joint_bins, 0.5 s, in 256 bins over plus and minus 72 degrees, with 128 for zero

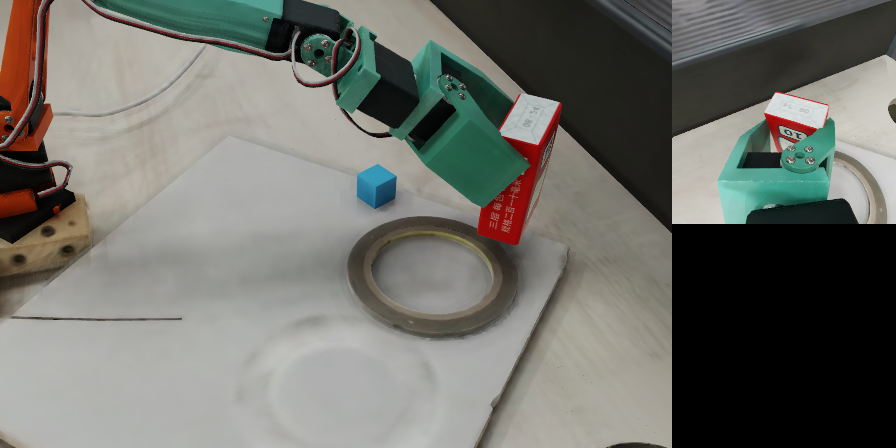R joints -33 15 -3 15 -88, 252 157 83, 71 46 -54, 48 -87 -11, 50. Camera 395 -256 361, -42 65 -63, 84 54 1

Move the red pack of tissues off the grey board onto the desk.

107 157 94 132 128 25
